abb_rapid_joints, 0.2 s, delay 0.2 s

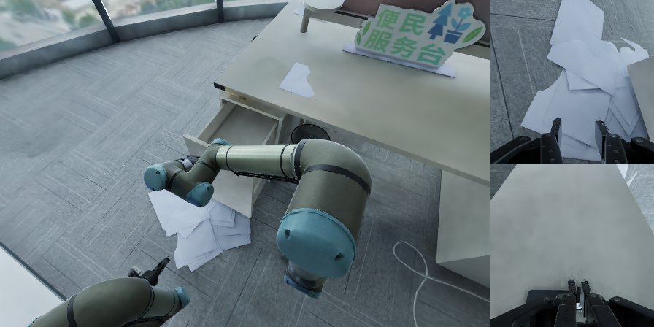R joints 96 -79 113 -124 -136 91, 508 -308 606, 7 -71 -70, 99 10 -1, 9. L joints 69 -28 122 -211 -117 160, 511 120 235, 21 -57 -79, -19 -82 54, 40. Camera 114 -1 1365, 30 -43 -85, -83 -56 0
T_ROB_R: MoveAbsJ [95.7,-79.1,112.6,-123.5,-135.7,90.6], vmax, fine, tool0;
T_ROB_R: g_MoveTo 8.5;
T_ROB_L: MoveAbsJ [69.4,-27.7,121.7,-211.3,-117.3,160.4], vmax, fine, tool0;
T_ROB_L: g_MoveTo 39.8;

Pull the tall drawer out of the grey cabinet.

T_ROB_R: MoveAbsJ [98.8,-78.6,111.1,-119.5,-135.3,94.8], vmax, fine, tool0;
T_ROB_R: g_MoveTo 0.0;
T_ROB_L: g_MoveTo 39.6;
